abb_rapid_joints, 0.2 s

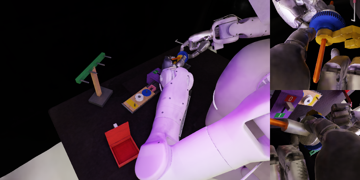R joints 75 -70 7 119 -76 9 -22, 410 -101 213, -3 57 -82, -100 6 8, 14, tips -53 -84 193, -47 -102 193, -28 -77 100, -9 -79 93, 10 -87 83. L joints 34 -40 35 116 -59 -19 -29, 409 -37 228, 8 -97 -22, 83 19 -52, 42, tips -53 71 198, -52 123 199, -23 75 103, -3 77 97, 16 85 87. Camera 59 525 703, 52 -42 -75, -63 -78 -1
T_ROB_R: MoveAbsJ [74.9,-69.8,7.5,119.3,-75.5,8.5,-22.0], vmax, fine, tool0;
T_ROB_R: g_MoveTo 14.5;
T_ROB_R: Set_thumb [-52.7,-83.8,193.1];
T_ROB_R: Set_index [-47.3,-102.2,192.8];
T_ROB_R: Set_middle [-27.7,-76.6,99.7];
T_ROB_R: Set_ring [-8.9,-79.3,93.3];
T_ROB_R: Set_little [9.6,-86.7,82.9];
T_ROB_L: MoveAbsJ [34.5,-39.5,35.3,115.6,-58.9,-19.5,-28.9], vmax, fine, tool0;
T_ROB_L: g_MoveTo 41.8;
T_ROB_L: Set_thumb [-52.9,71.2,198.1];
T_ROB_L: Set_index [-52.0,123.3,199.1];
T_ROB_L: Set_middle [-22.6,75.3,102.8];
T_ROB_L: Set_ring [-2.9,77.3,97.1];
T_ROB_L: Set_little [15.7,84.7,87.3];

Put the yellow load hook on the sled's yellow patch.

T_ROB_R: g_MoveTo 0.0;
T_ROB_R: Set_thumb [-52.7,-83.6,193.2];
T_ROB_R: Set_index [-47.3,-102.4,192.9];
T_ROB_R: Set_little [9.5,-86.9,82.8];
T_ROB_L: MoveAbsJ [36.5,-39.3,32.6,115.1,-58.3,-21.3,-28.5], vmax, fine, tool0;
T_ROB_L: g_MoveTo 38.7;
T_ROB_L: Set_little [15.6,84.8,87.2];
